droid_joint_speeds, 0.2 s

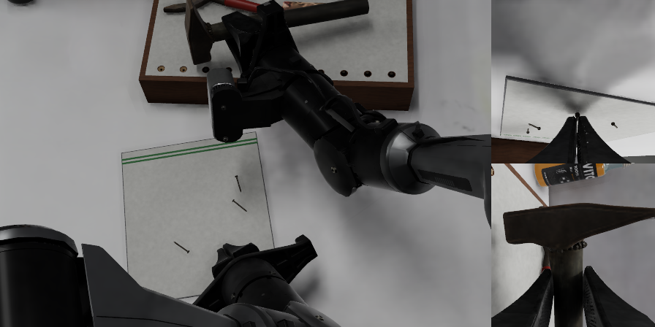R joints 44 135 -78 10 -40 -87, 460 97 110, 78 59 -20, 28 -4 96, 21. L joints -73 119 -53 55 58 31, 227 96 22, 58 39 -71, -56 83 0, 0. Camera 3 3 707, 44 11 -89, 7 -99 -9

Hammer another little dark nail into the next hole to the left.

[0.00, 0.00, 0.00, 0.00, 0.00, 0.00, 1.00, 0.00, 0.00, 0.00, 0.00, -0.01, 0.00, 1.00]
